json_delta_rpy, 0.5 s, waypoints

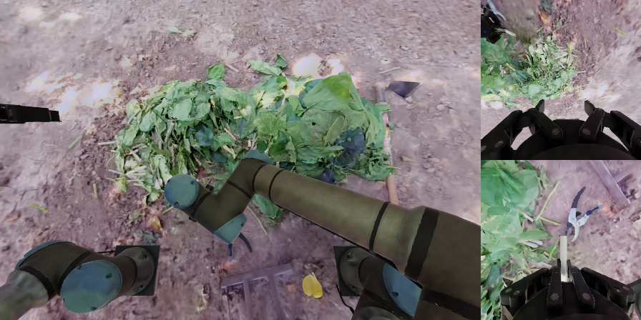R 223 154 311, 0 0 -100, -90 43 0, 14. L 374 475 675, 49 1 -87, 0 100 1, 88. Camera 141 23 1041, 34 0 -94, 0 -100 0

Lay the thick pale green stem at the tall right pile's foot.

{"right": {"position": {"x": 90.2, "y": -156.8, "z": 11.8}, "rotation": {"roll": -0.1, "pitch": 0.1, "yaw": 15.7}, "grip": 0.00}}
